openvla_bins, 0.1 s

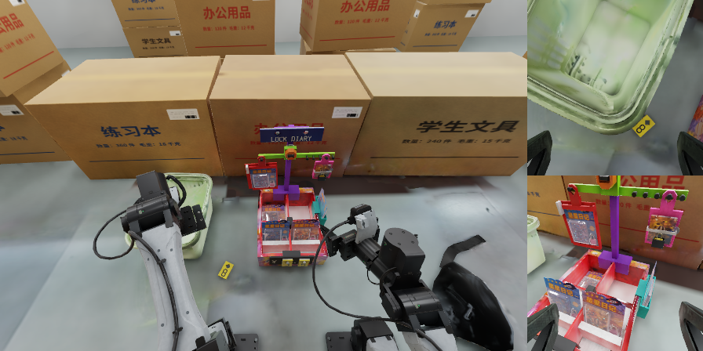R 207 131 609, -36 -44 82, 92 -30 25, 97. L -235 147 620, -16 31 94, 92 -30 26, 98. Camera 822, -2 -68 -73

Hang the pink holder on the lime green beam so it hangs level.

done
